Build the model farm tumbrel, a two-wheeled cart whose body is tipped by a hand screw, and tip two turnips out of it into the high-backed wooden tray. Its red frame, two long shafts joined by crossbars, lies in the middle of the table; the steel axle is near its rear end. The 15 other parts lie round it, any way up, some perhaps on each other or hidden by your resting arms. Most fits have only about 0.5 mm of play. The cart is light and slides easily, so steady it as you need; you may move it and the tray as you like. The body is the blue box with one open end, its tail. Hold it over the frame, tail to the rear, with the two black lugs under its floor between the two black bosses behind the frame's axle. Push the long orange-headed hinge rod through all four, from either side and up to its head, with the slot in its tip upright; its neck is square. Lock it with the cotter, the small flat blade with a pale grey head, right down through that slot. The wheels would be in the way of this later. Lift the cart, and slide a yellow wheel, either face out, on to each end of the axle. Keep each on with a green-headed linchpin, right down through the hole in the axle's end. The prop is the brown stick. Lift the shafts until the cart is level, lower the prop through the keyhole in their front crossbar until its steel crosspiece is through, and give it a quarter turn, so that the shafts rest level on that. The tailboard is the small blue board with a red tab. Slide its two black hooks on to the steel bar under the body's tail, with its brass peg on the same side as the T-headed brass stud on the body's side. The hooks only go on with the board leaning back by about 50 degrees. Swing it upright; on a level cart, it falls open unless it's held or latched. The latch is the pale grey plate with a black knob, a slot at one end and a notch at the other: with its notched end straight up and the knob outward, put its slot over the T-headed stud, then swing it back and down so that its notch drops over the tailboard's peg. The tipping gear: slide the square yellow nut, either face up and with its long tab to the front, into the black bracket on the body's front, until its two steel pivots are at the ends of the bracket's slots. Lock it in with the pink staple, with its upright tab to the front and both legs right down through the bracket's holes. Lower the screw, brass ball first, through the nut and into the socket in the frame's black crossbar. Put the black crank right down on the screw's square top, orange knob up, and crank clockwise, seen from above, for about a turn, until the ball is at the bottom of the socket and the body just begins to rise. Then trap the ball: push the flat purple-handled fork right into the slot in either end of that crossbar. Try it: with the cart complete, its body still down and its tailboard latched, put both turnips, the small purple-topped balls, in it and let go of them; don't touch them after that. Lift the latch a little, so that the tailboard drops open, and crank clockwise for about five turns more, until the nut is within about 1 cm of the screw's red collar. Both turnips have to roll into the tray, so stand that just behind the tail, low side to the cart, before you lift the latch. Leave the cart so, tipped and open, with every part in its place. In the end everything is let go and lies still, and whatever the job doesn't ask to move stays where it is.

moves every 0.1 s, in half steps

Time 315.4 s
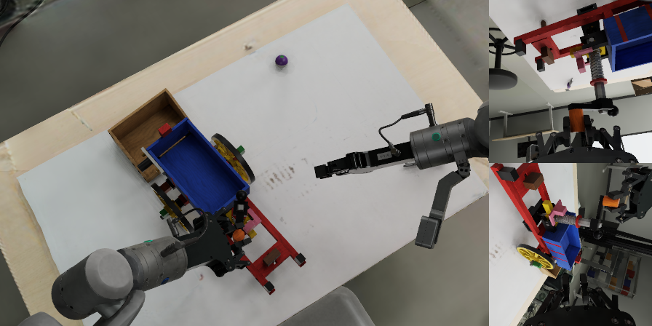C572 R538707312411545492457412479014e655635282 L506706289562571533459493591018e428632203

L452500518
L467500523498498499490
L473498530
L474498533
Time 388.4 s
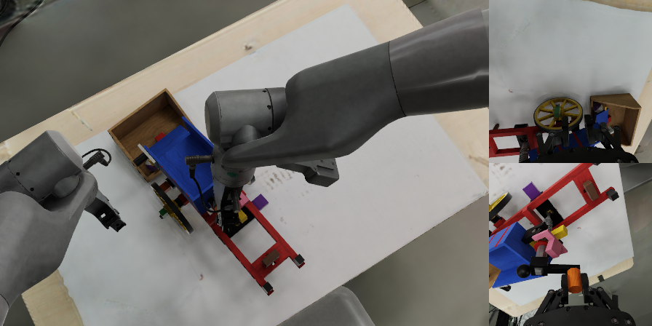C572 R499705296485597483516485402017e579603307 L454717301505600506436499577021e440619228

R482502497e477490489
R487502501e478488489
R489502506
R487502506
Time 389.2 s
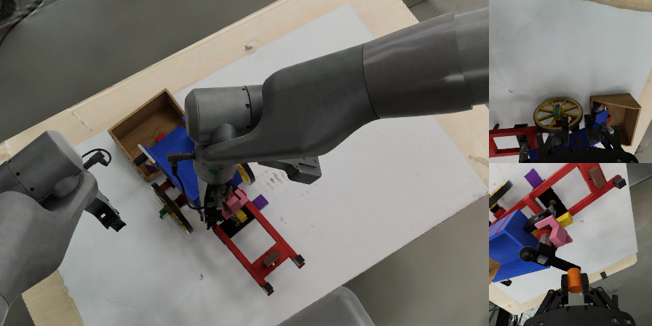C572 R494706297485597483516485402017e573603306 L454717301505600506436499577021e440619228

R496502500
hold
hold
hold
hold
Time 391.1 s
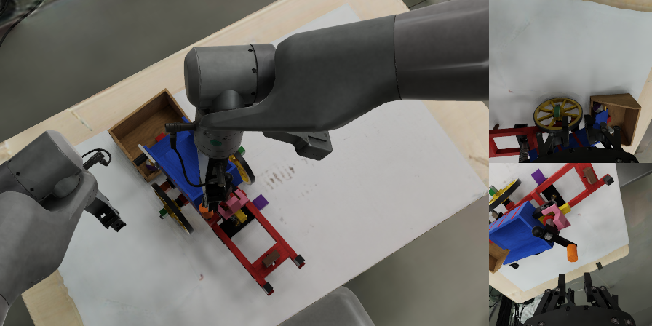C572 R496690300486597482516484403024e577595303 L454717301505600506436499577021e440619228

hold
hold
hold
hold
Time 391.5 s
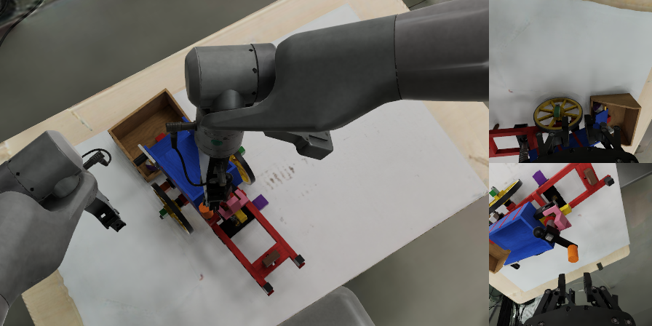C572 R496690300486597482516484403024e577595302 L454717301505600506436499577021e440619228

hold
hold
hold
hold
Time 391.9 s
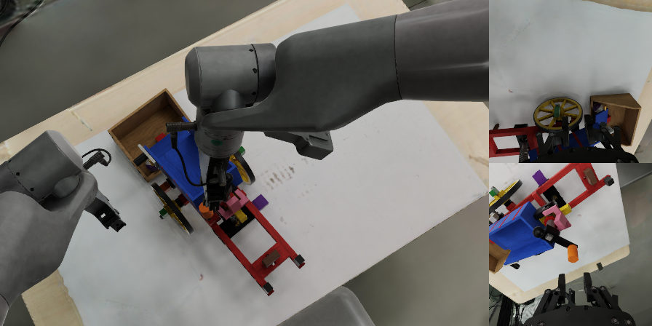C572 R496690300486597482516484403024e577595302 L454717301505600506436499577021e440619228

hold
hold
hold
hold
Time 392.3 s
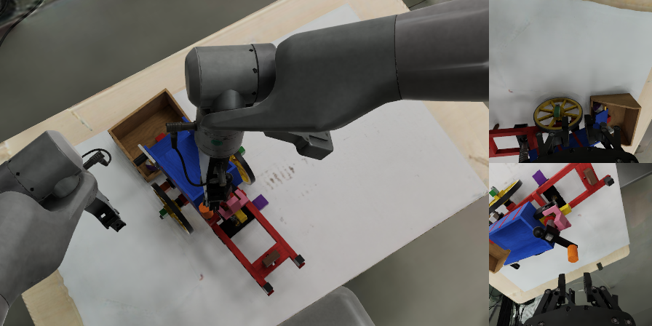C572 R496690300486597482516484403024e577595302 L454717301505600506436499577021e440619228

done
